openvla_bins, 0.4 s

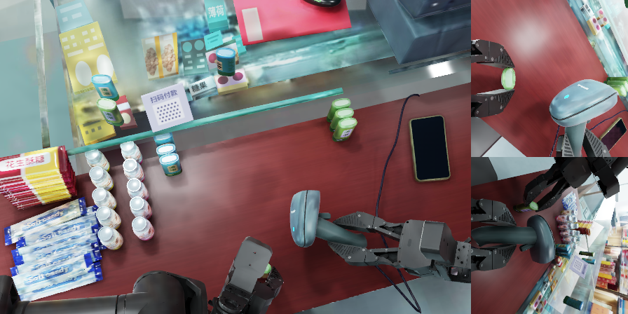R 189 144 896, -80 -6 60, 30 -90 32, 34. L 46 214 931, 22 -11 97, 90 41 -15, 39. Camera 1014, 0 -36 -93

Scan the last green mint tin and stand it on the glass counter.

128 128 128 128 128 128 0 124 102 110 125 131 119 0
